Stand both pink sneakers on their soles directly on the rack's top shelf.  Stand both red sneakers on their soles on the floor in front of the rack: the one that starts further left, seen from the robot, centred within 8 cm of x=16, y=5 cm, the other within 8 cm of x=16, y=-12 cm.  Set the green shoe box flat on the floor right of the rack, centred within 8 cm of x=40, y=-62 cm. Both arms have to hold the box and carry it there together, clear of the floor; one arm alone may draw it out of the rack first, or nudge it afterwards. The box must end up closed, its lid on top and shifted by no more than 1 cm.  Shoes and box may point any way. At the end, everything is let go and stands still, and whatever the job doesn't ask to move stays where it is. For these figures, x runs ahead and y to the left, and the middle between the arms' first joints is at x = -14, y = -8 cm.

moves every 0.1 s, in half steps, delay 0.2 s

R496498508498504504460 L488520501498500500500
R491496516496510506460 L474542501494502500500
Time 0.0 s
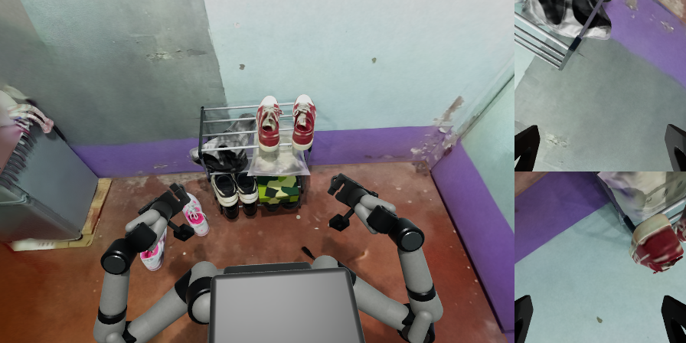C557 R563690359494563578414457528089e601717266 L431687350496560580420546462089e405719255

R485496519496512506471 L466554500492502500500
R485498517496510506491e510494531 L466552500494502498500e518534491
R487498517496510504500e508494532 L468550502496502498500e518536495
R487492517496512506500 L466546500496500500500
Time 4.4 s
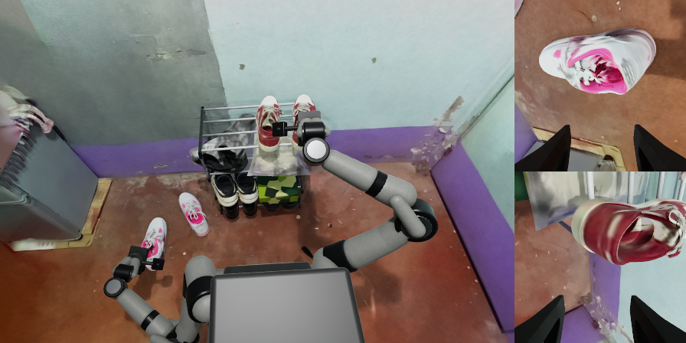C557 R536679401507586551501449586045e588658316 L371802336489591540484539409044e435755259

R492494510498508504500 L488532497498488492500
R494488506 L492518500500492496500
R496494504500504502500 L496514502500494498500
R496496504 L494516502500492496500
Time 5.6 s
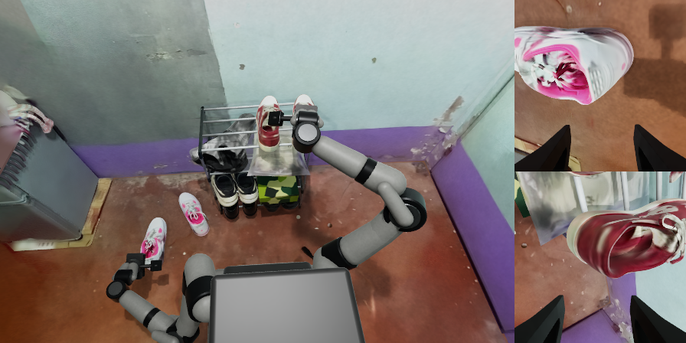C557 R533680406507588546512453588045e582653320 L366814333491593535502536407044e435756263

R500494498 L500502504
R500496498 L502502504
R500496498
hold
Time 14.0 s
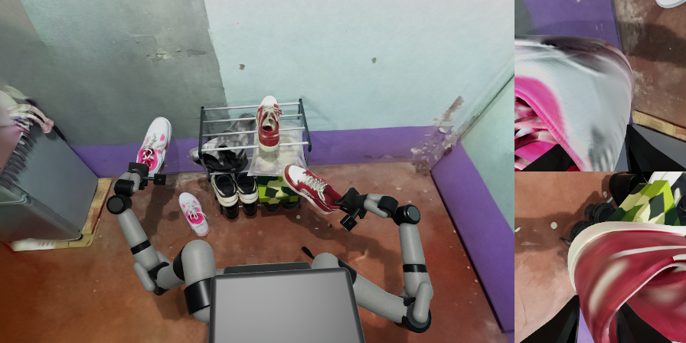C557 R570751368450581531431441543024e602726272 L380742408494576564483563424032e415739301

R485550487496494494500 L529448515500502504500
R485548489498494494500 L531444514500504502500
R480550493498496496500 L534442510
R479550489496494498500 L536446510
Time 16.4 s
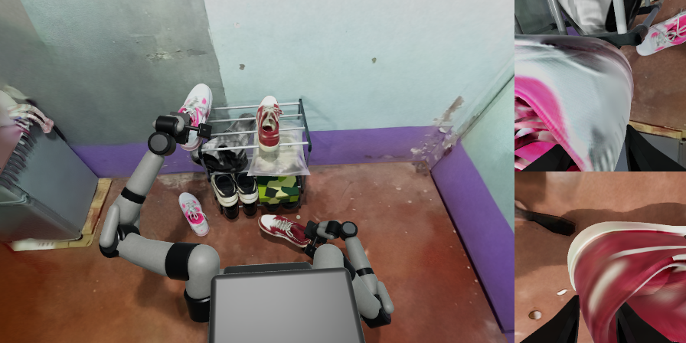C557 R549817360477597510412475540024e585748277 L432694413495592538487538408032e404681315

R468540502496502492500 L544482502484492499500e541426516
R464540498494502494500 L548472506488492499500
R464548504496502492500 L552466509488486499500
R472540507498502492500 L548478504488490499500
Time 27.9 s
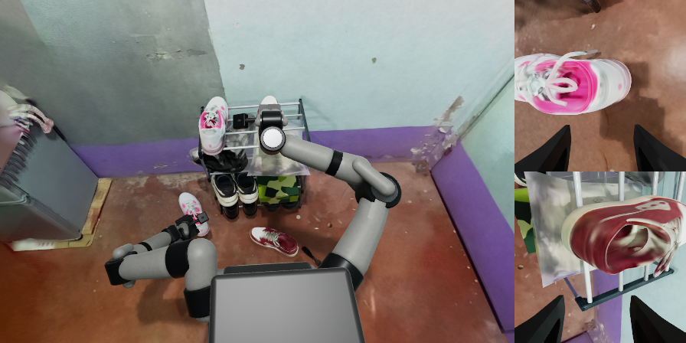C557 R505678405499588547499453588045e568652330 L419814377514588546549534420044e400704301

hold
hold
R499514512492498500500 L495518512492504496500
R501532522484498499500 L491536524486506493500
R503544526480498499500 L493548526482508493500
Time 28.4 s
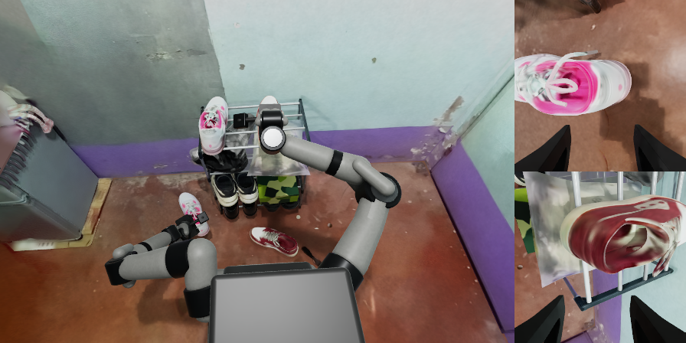C557 R506678407500589546498454589045e568652331 L418815378516588545549533419044e401706302

R501550522476496501500e480502509 L503552520482510491500
R501550522476496501500e476496507 L507554518482508491500
R501540524482496499500 L507552518484508493500
R495532518486496499500 L515550515486506493500
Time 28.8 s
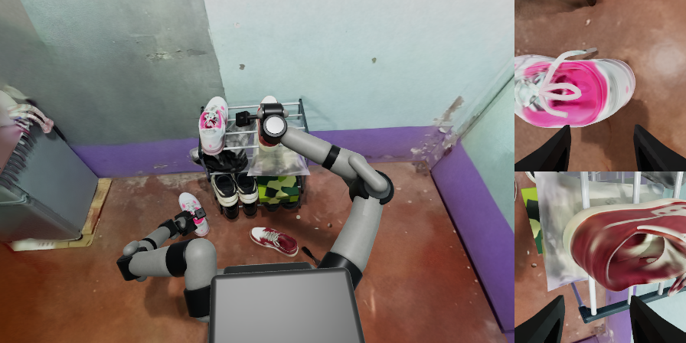C557 R507689412499595530497469595045e565654333 L415825384521592534546522414044e406714307

R494538510486498499500 L519548511488506493500
R496546506486498499500e482502507 L522548505492504496500
R498544504488498499500e484498503 L522546503494504496500e535546512
R498538504492500500500 L526546501494504496500e537546512
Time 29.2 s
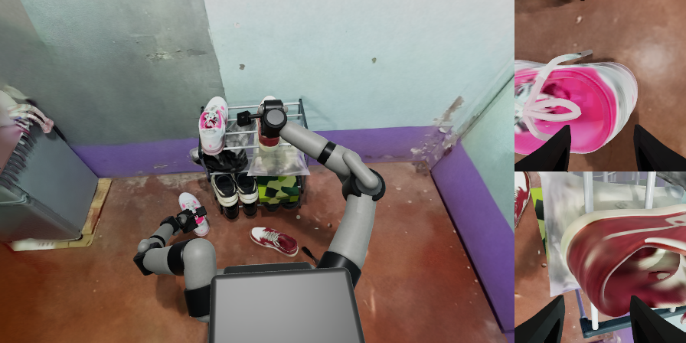C557 R507696415499597523495477597045e561655335 L416833388524593528544516412044e413723313

R494532506494500500500 L526548499492502498500
R496524504496500500494 L522532495494502498494
R498514502496500500494 L520512497498502496494
R500502502500500500488 L506502496498502498488
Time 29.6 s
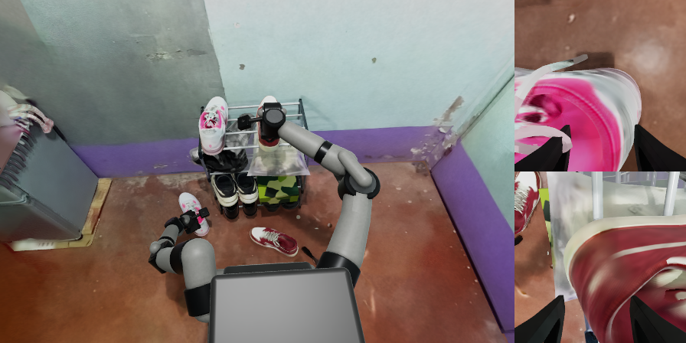C557 R506702416499598518495482598043e559656336 L419841389525593526544513411043e420730316

R500502500500498500488 L498500494498502500488
R498502498500498500488 L500500494498502500488
R500502498500500500488 L498500496498502500488
R498502498500500500488 L496500498498500502494
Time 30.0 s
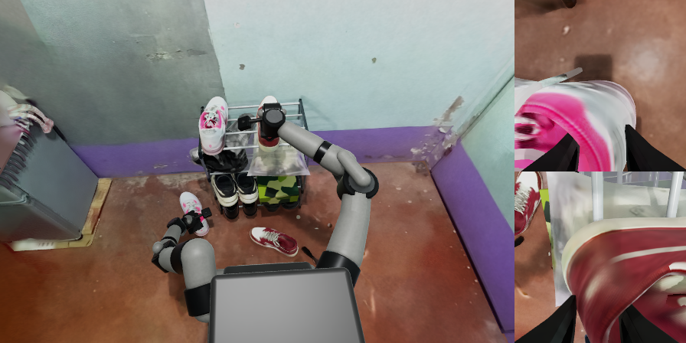C557 R506702416499598518495482598027e559656337 L420841389527593526543513411031e421731316

R500500500500500500488 L498500498498500502494
R500500500500500500494 L498500500500500500494
R502500500500500500494 L498500498500500500504
R502486498500500500494 L498476496
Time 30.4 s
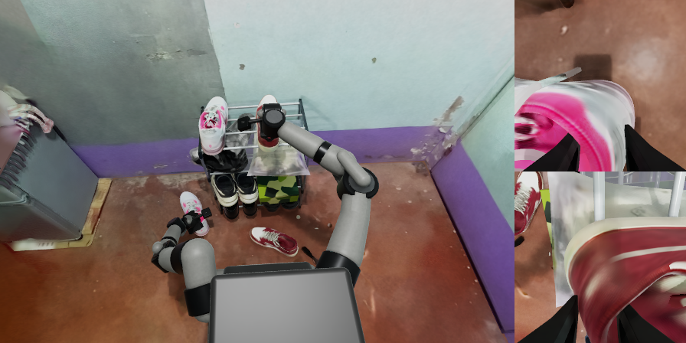C557 R506703416499598517495483598026e559656337 L420841389527593526543512410030e420730315

R500472496500500500504 L494452492
R500458494504500500500e491464480 L484438499
R498444496510500500500e493456472 L475422519508498504504
R500434498518500501500 L477418523508498504500
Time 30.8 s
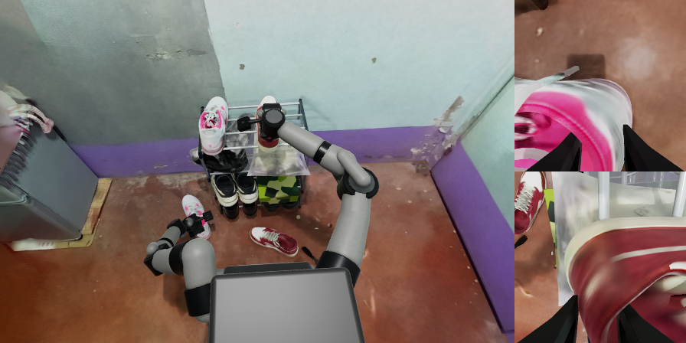C557 R506702414500599515494485599026e559655336 L422838382529594520541507409028e415726312

R506432498522500501500 L485424515506498502500
R504456496514502503500 L489452513506498502500
R504474502508502502500 L489476515506498502500e490494492
R504484506506502502500 L493490516e496504494
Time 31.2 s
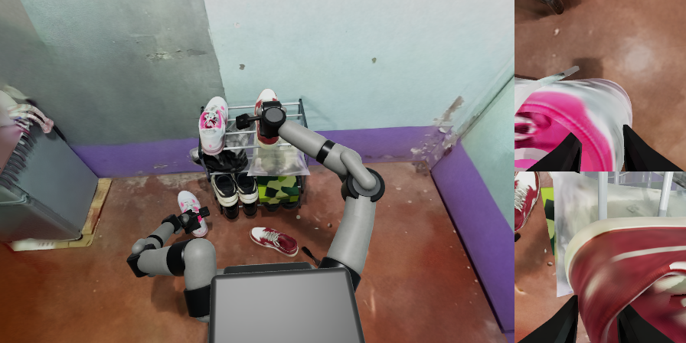C557 R506693412499597523493477597026e559650332 L420826383527594522542509409028e408718309

R502484506 L501492512
R502484506 L502494508
R502486506 L501492512
R502486504 L501492512
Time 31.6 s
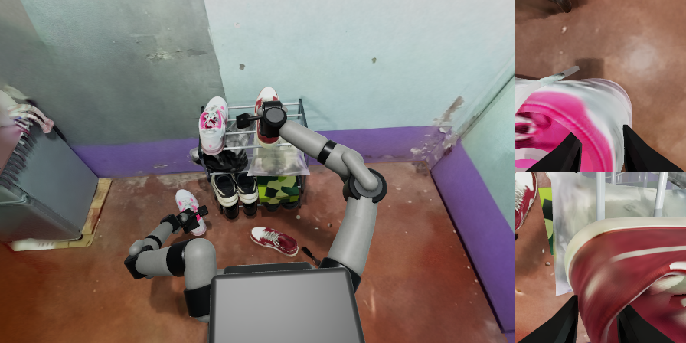C557 R506693413499597524494476597026e560649331 L419826383527593523543510410028e407717308

R502490504 L501492512
R500494502 L501492510
L502496506
hold
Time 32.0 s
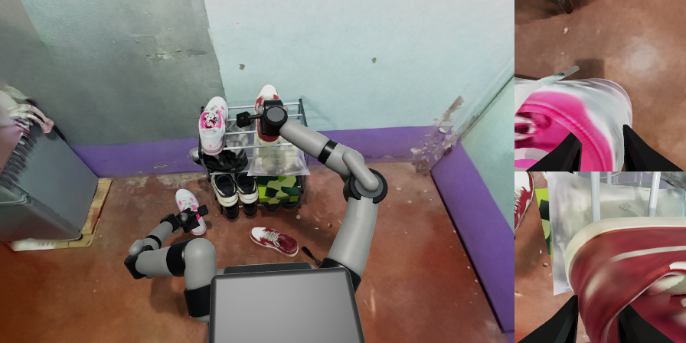C557 R506691413498597525494475597026e560649331 L419825385527593524543511410028e407717308

hold
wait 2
R503504478500492500500 L487476485498510500500
R504510454502484498500 L477450473494522500500
R509514446502480498500 L468436466492526502500
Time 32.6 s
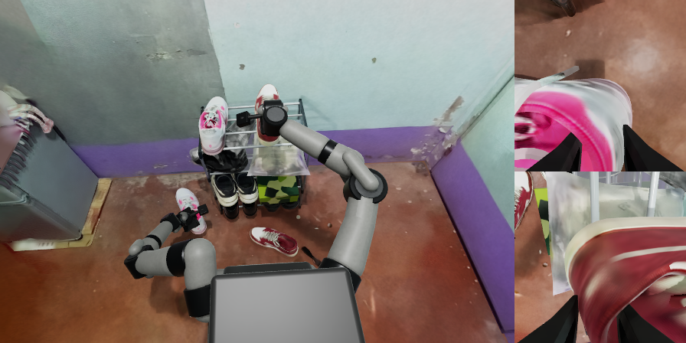C557 R506691412498597526493474596026e562649330 L420824384528593523541511409028e406714308

R513516449502478498500 L461432470494524504500
R513514449502478498500 L470436466492526502500
R513518449500480498500 L476440463492526500500
R511518446500480500500 L474440463492526500500
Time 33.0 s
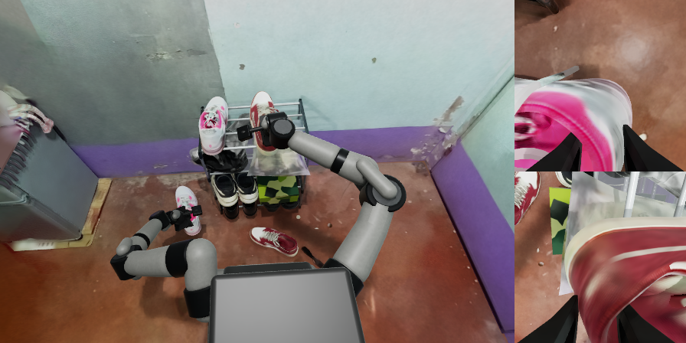C557 R507693401494596527479472594026e571648324 L414811378530594513524506403028e401704305

R511516446500480500500 L472438463492526500500
R513516449500480498500 L472438465492524502500e483460471
R511518448500480498500 L472438463492524502500e485462471
R509516446502478500500 L474442459490526500500
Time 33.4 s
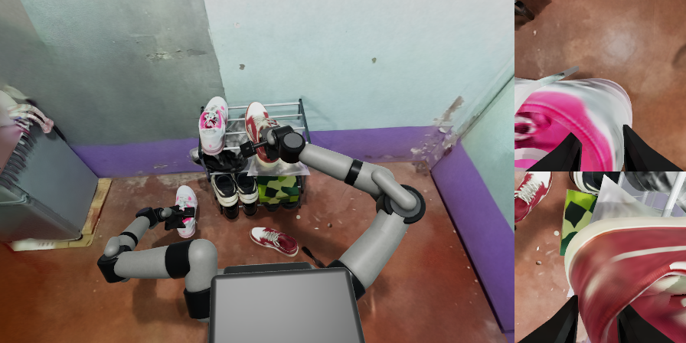C557 R508696390491596527466472590026e578647317 L409799372532595503506501400028e398695301

R509516446502478500500 L472450453488526501500
R511518446500478498500 L472442463492524502500
R511520446498478498500 L474434467494526500500
R509520448498478498500 L472434467492526500500
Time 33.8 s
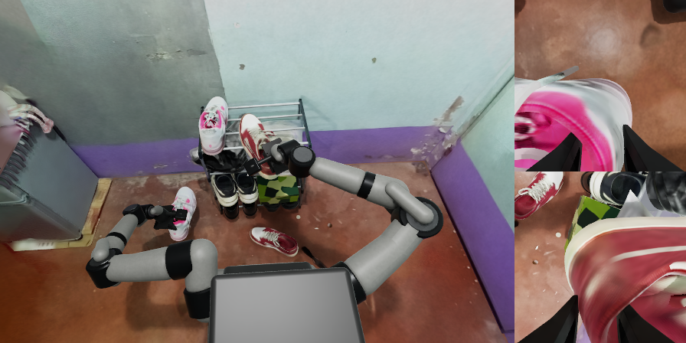C557 R509699379487595527453470583026e585647309 L404788365531595492488496401028e396688297

R508524450498478496500 L472436465492524500500
R508530450496478496500 L472438465492524502500
R508530450496476496500 L472438465492522502500
R510534458494476494500 L478434467492522500500
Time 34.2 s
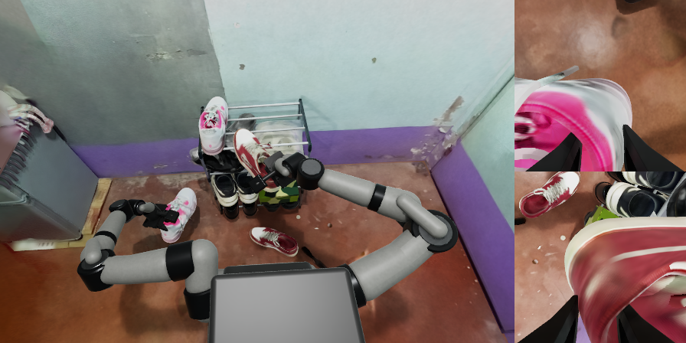C557 R510703369486596524440473575026e589648302 L400775358528594481469490405028e396681294

R512542463490478492500 L482430469494524498500
R512546461488478491500 L482430469494524500500
R510552468485478489500e496500502 L489428471496522500500
R509552478483480485500e489500517 L499426474496522498500
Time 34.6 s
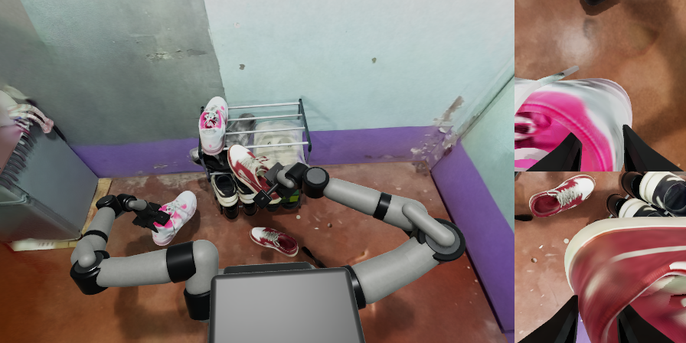C557 R512709362486597519427477565026e591649299 L396762352524593472453486413028e396675291

R508548490485482485500 L507426476498522496500
R500528492492486492500 L507454486500514498500
R504542492487490489500 L515454489500510498500
R506552496483488485500 L529446487500512496500
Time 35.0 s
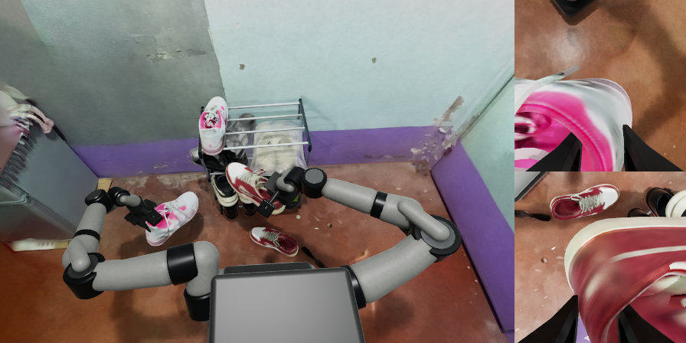C557 R513717359492599510419487558026e590650303 L396749348521593469442486420028e397669287

R504564498481484485500 L539432488502516494500
R502546492485488489500 L520454493502510496500
R498544492488490491500e485508529 L524462493500506496500
R496550496490488492500e482512535 L540460494500506496500
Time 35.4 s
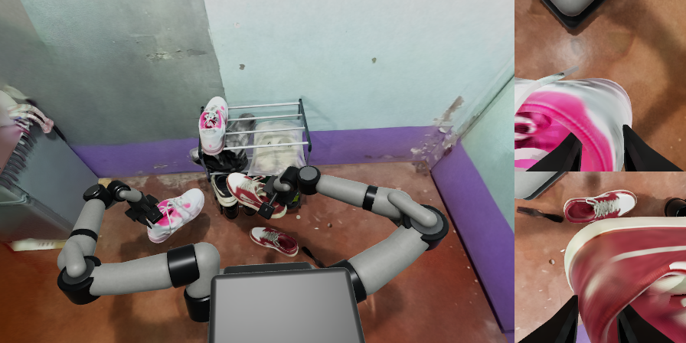C557 R513726360499600501415499553026e587652310 L402738347520593469435489425028e398664284

R496560498488488491500 L552444499504508494500
R494540496490490496500 L532460500504504494500
R494542494490492496500 L530468497502502496500
R492550494492492494500 L544464500502502496500
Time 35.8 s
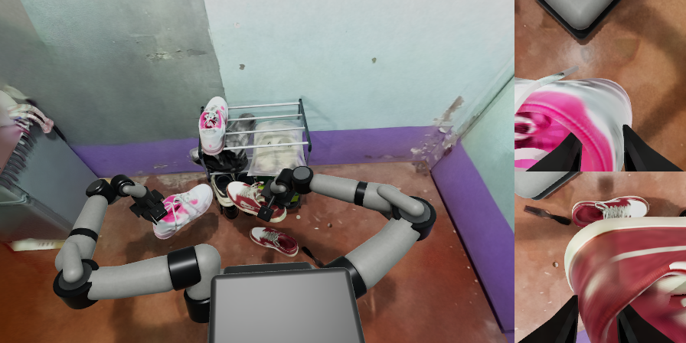C557 R513734361504600497412505548026e585655316 L410730348522593471431494428028e400661281

R492564492490490494500 L560450505506506492500
R495546488492492496500 L538466504504504494500
R490542494494494500500 L532468502504502496500
R486546495496494500500 L546462502504500494500
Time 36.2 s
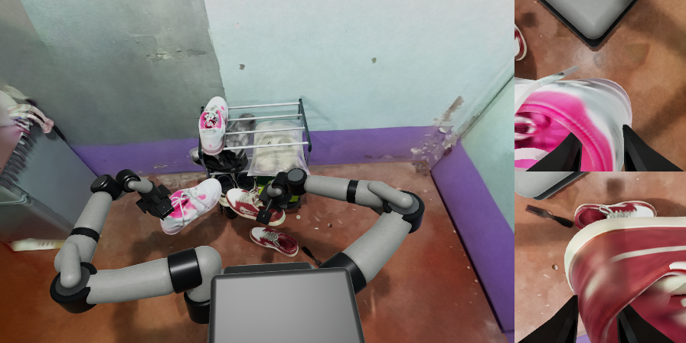C557 R512743361507600494411509544026e582659322 L419723349524593473428498430028e401658279

R486562491494494498500 L560450505506504492500
R491546488494494498500 L540466504504502494500e502480498
R488544491496496500500e497536522 L538468506504502494500e502482500
R486546497498496502500e497542524 L546468502502502492500e502482500
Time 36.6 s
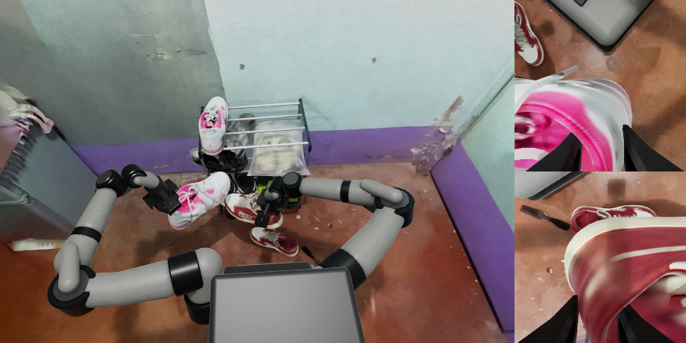C557 R510751360508599493409510541026e580663326 L427714350525594478427503432028e401656277

R483560489496496502500 L556474497499502490500
R489544485494496500500 L534488496496500494500
R487542487496496500500 L536476506502500494500
R484548493500496502500 L547460512504502492500
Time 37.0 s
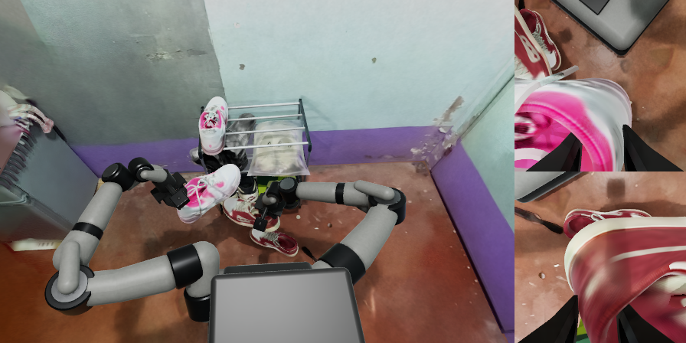C557 R507759361507599493408509539026e579669330 L436708351528594479426507433028e401654278

R483560489498496504500 L563450513506506490500
R489544483496496502500 L544468506504506492500
R487542487 L540472510502504494500
R482546493500496502500 L547466518504504492500
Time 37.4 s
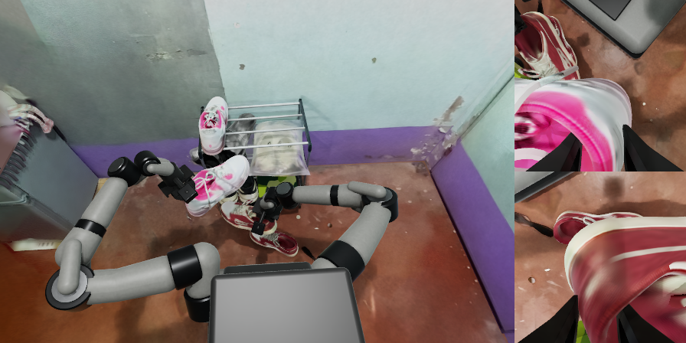C557 R505767361506600494408507538026e577674333 L445700354531594483425513435028e401656280

R481558489500496504500e491554518 L561454525507506488500
R487544483e498544510 L541470514504506492500
R485550483496498502500 L537476520502506492500
R478558491500496502500 L542472534504504492500
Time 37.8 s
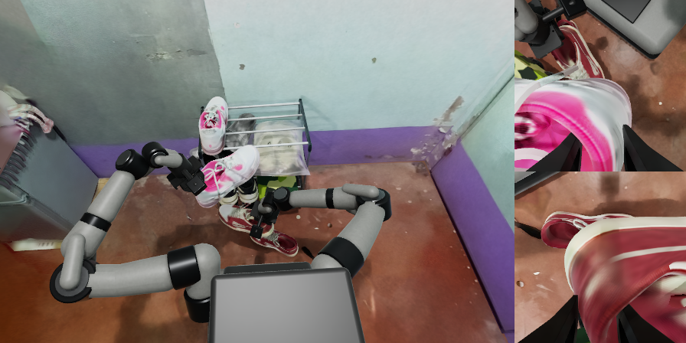C557 R502775361504600496407505536026e575681336 L453694358535593487425519437028e399659285

R479558487498496504500 L542470536506504490500e502520548
R477562477496494504500 L538474540506506490500
R475570483498494504500 L535474552506504492500
R477554485498494504500 L530480544504502492500
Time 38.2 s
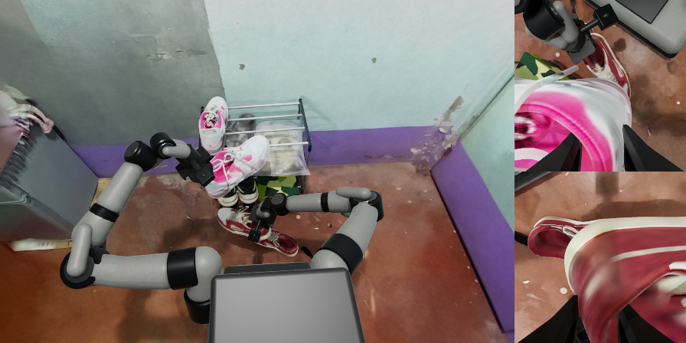C557 R499785361502600497406502535026e573688338 L460689365539592489424524439028e399663293

R477558479498494504500e488556503 L530484542502498496500
R473566483500494504500e484566501 L531486556500492496500
R475556481498496504500 L528492545498494496500
R475556477496494504500 L530498544496492498500
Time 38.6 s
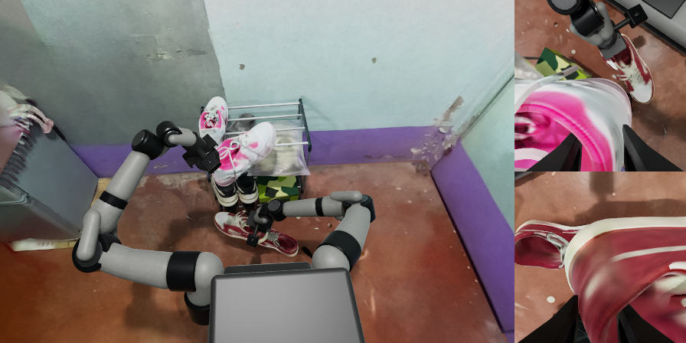C557 R495796362499600500406499533026e570697339 L465686376541591493427528438028e403665302

R469562484500494506500 L533498554494486500500e532492546
R473554483498494504500 L528498545496488500500e530486534
R473556473496492504500 L530498546496484502500
R467564478500492506500 L533494558494478502500
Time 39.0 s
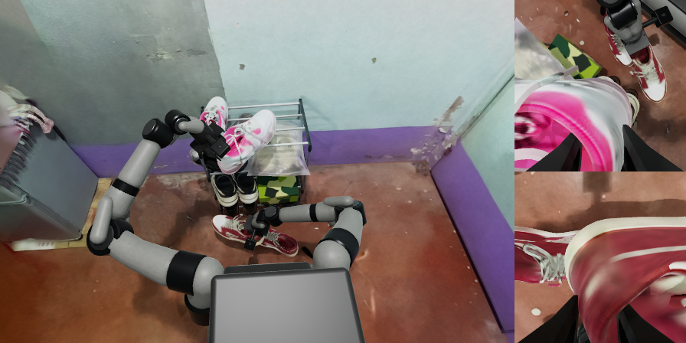C557 R493807362498600501406497533026e566706339 L469687385541591493433525431028e408665311

R471554479498494506500 L530498548494482502500
R473556473496492504500e481552489 L532506544490482501500e540482532
R467562478498492506500e475560485 L533508552488476503500e552474537
R469552478498494506500 L530498546494480502500
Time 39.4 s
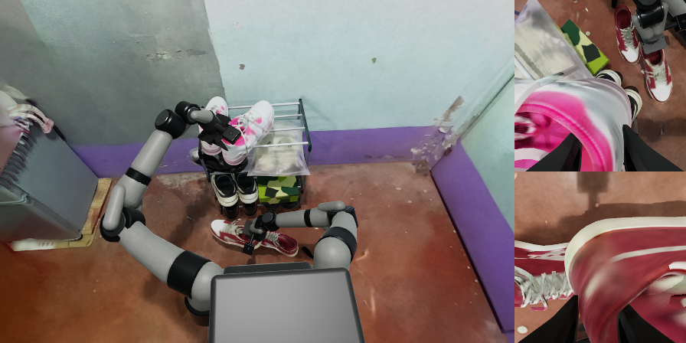C557 R489817361495600503404495529026e562714339 L474687395539592494443519420028e414664319

R471554471496494504500 L534494544496482504500
R465562476500492506500 L535502554490474505500
R467550478498494506500 L528510541490480503500
R473546473496494504500 L531514530490486503500e555480523
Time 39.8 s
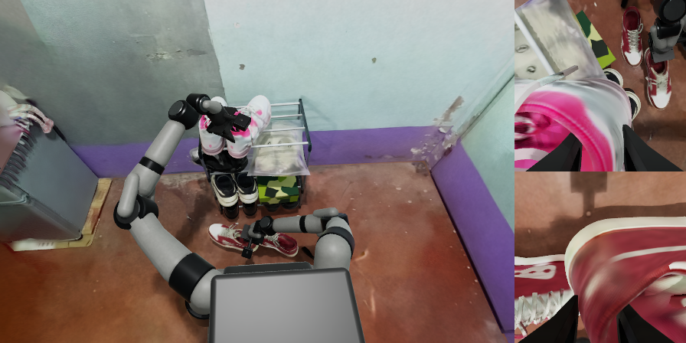C557 R486829362492600505404491528026e557722337 L479687407538593497459514410028e423660325

R475542481498494504500 L526512533490482503500e561476521
R475538483498496504500 L524504539494480504500
R479528477496496504500 L525498525496490502500
R481524479496496504500 L517510511
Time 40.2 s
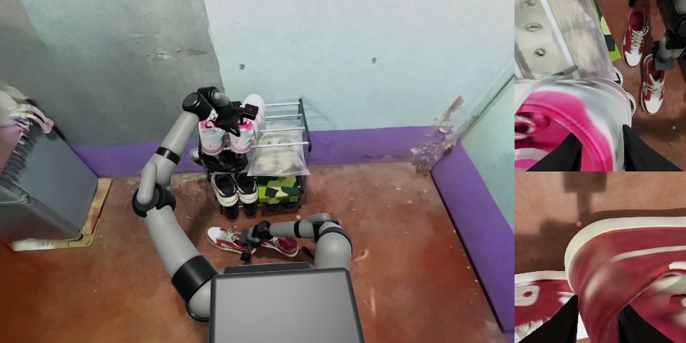C557 R484838361492600505404491527026e552728335 L482690414536593495471506404028e433658330

R481522479496496504500 L508518502
R483520481 L500524502498498500500e508490494
R485518481 L498524502e510488495
R485516481 L500512504
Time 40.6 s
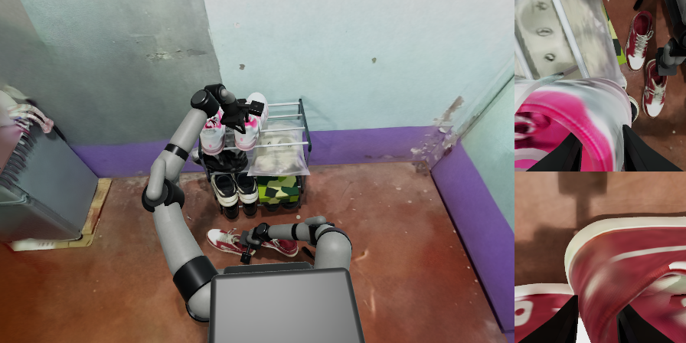C557 R484842360491599504404490527026e549731334 L485693416535594495472505404028e437658332

R483516481 L504504504502498498500
R483516481 L504512502
R481512481e491518490 L502516502
R483506481e497514490 L504510500e508494498
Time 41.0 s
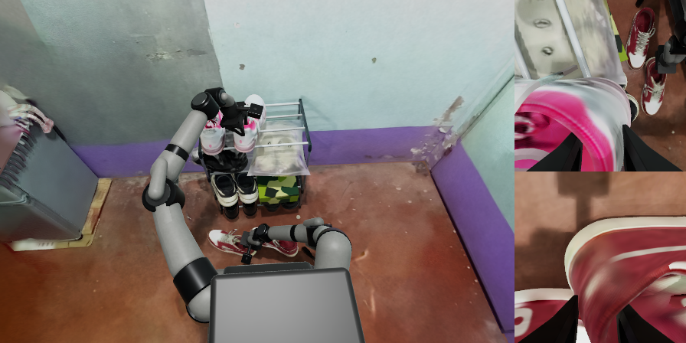C557 R484845361491599505404490527026e547732333 L484695416534594496474505404027e438657331

R487504477496496500500 L502508500e508494498
R491504476494496500500
R491502478496496500500 L502502500500500500504
R491502480
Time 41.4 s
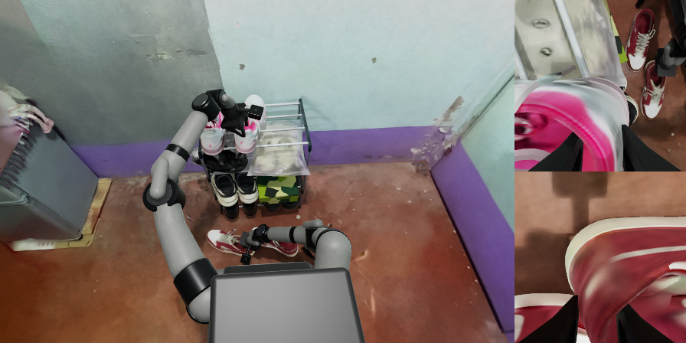C557 R483846361490599505404489526025e547734332 L484696416535594495475505403026e438656331

R493502484
R497502490
R496500494
R496500496
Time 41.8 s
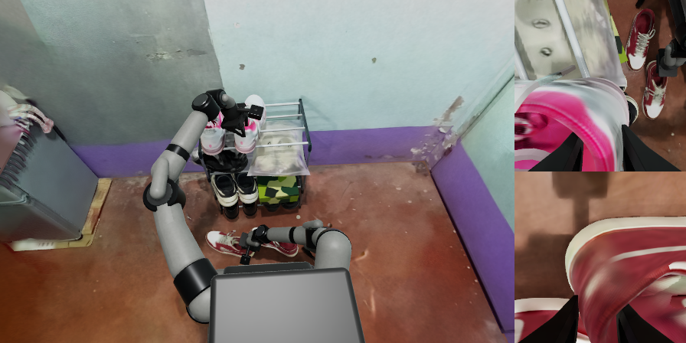C557 R482846359490599504404489526025e547734332 L484696416535594495474505403026e438656331

R496500496
R496500498
hold
hold
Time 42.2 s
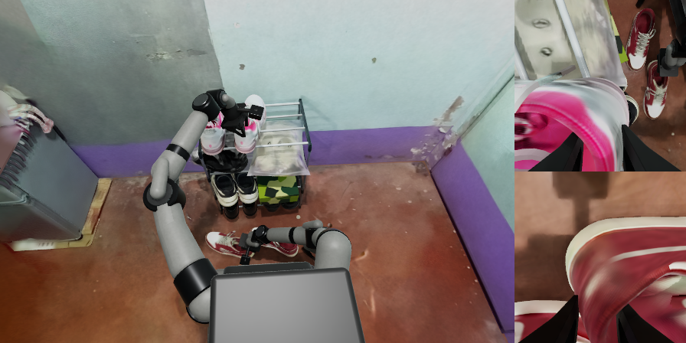C557 R482846359490599503404489525025e547734332 L484696416535594495475505403026e438656331

hold
hold
R502500500500500500521 L500502500500500500520
R502500500500500500521 L500502500500500500520
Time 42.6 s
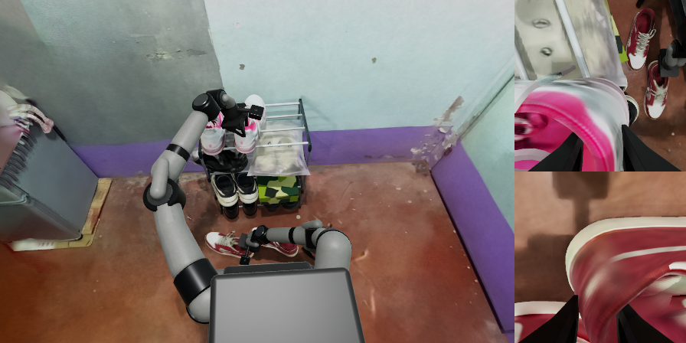C557 R482846359490599503404489525025e546734332 L484696416535594495475505403026e438656331

R502502500500500500514 L498502498498502500514
R504502500
R504502500 L500502496
R504502500 L500502496
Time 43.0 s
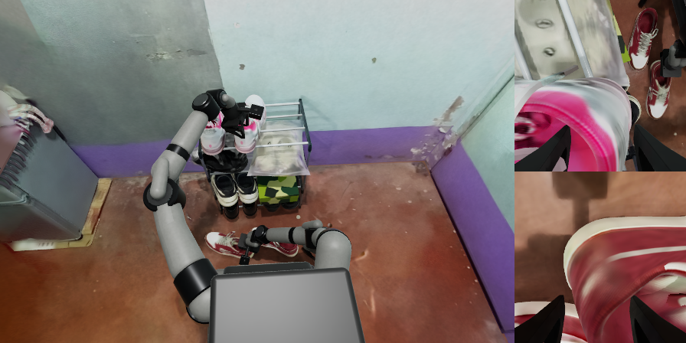C557 R481846358489599503404489525045e546734332 L485696417535594497474506404044e438656331

R504502500
R508458504 L482458495508500498500
R510414508498502500500 L466414492518498497500
R529418525498512510500 L461430474512490491500
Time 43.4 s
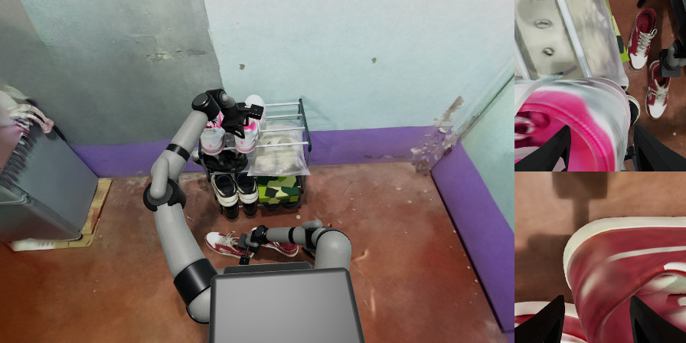C557 R480843357488599502404488524045e549732332 L485695416535594496474506404044e437655329

R554450537495522518500 L470470458501482484500
R571478528491526522500 L480518451489480483500
R565484517491524524500e575492476 L478538453485480485500
R551482515491522528500e565496473 L484534453487480483500
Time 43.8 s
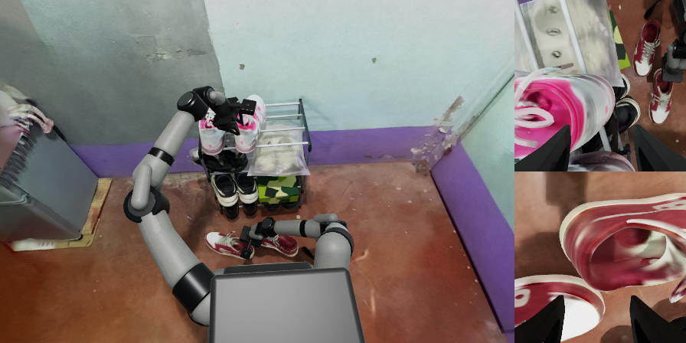C557 R486831361477597500409478535045e561726333 L481686408544590501482510402044e429651321

R551484513489524527500 L482532455487480483500
R554488507487522527500 L482534455487480483500
R550486508489522527500 L484536455487478483500
R549484516491524526500 L488540457485476483500
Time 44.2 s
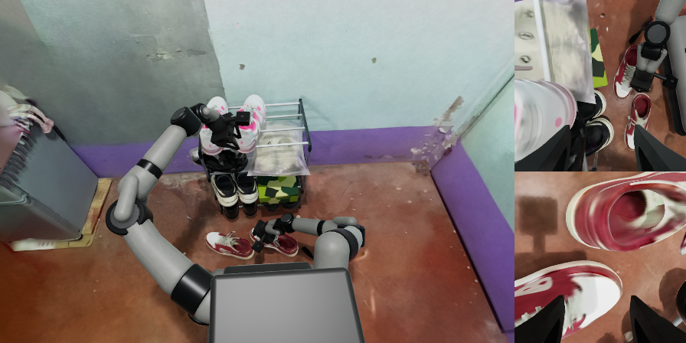C557 R495826364458591498421464549045e573724329 L480692398554584498493502400044e421651314

R553486513489524525500 L488542459485476481500
R552486511489522527500 L492546462485476479540
R555488513489524525500 L492550464485474479540
R538496506463550514500e530512467 L494554470483472477531
